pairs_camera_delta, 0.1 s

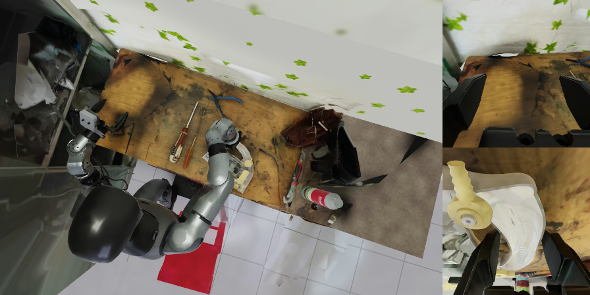R 56 -12 916, 24 29 93, 62 -78 8, 43. L -356 -132 784, 49 -80 34, 86 50 -7, 82. Camera 940, 0 -7 -100

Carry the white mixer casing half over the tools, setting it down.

R: position x=+4 y=+0 z=-2 rotation rx=-0.4 ry=+1.1 rz=-0.2 grip=+1 | L: position x=+0 y=+0 z=+0
